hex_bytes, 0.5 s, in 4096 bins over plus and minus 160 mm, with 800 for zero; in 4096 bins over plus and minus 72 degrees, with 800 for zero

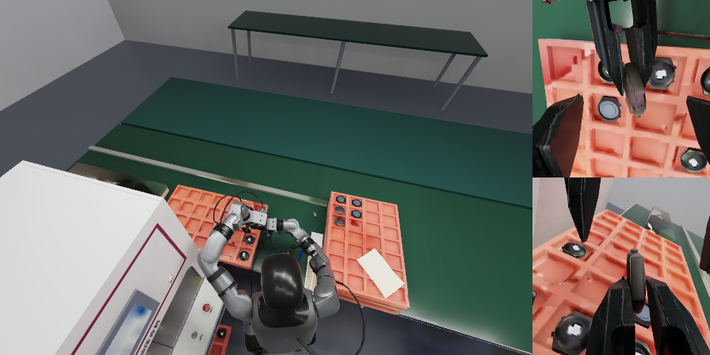R -53 934 474, -99 12 8, 2 -41 91, 12. L -64 901 467, 23 96 18, -19 22 -96, 73. Camera 1104, 0 78 63, 100 0 0

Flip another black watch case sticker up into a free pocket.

7FF7F07FA8118004E8FFF7F680288C7FC81D88313E
